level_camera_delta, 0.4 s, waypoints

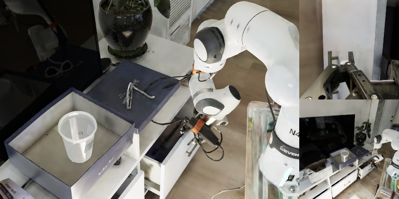R 156 1237 1082, -50 86 7, -76 -48 44, 45. Camera 1490, 0 68 73, 100 0 0

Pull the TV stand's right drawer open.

R573499494475496487499
